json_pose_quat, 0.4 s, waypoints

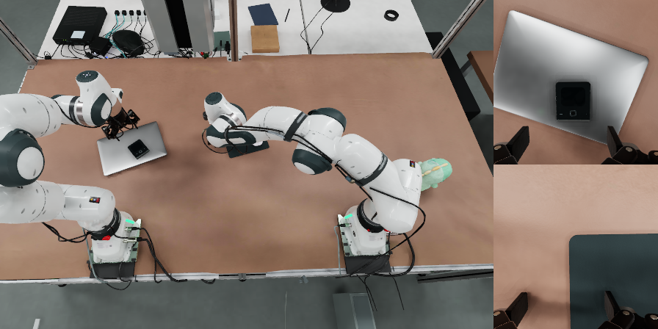R 410 73 1, 1 -5 -100, 27 -96 5, 89. L 378 487 159, 0 0 -100, 65 -76 0, 89. Camera -292 -11 1208, 44 -2 -90, -3 -100 1
{"right": {"position": [0.410, 0.073, 0.001], "rotation": [0.023, 0.991, 0.134, 0.000], "gripper": 0.089}, "left": {"position": [0.378, 0.487, 0.159], "rotation": [0.001, 0.939, 0.344, -0.003], "gripper": 0.089}}

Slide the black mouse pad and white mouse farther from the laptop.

{"right": {"position": [0.411, 0.062, 0.012], "rotation": [0.026, 0.991, 0.133, 0.000], "gripper": 0.090}, "left": {"rotation": [0.001, 0.939, 0.345, -0.002], "gripper": 0.090}}
